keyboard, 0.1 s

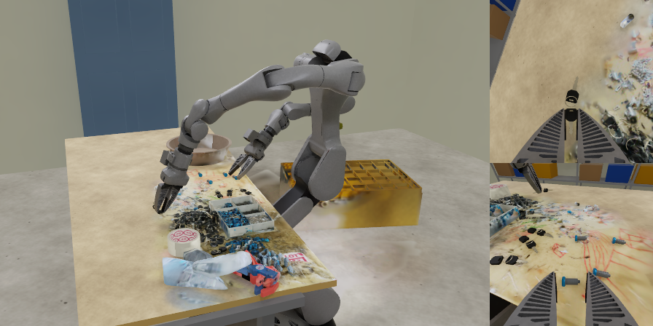R -43 785 2005, -61 64 -46, -60 1 80, 54. L -311 761 1597, -40 92 -6, 71 35 61, 20. Camera 808, 0 34 94, 100 0 0

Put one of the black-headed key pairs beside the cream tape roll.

R> x1 L> d1 f4 s43 k3 x5
